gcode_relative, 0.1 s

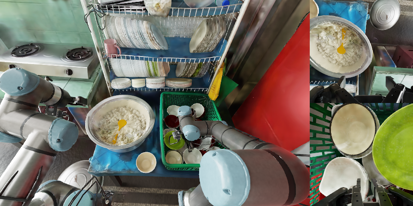R 316 -233 71, -29 -23 -93, 93 15 -33, 26. L 371 379 441, 49 2 -87, -3 100 0, 87. Camera -79 29 964, 66 -4 -75, -2 -100 3

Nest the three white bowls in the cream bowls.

T1 G91 G1 X-0.4 Y0.0 Z-0.4 A0.0 B0.0 C0.0 S0.0
T2 G91 G1 X0.0 Y0.0 Z0.0 A0.0 B0.0 C0.0 S87.6
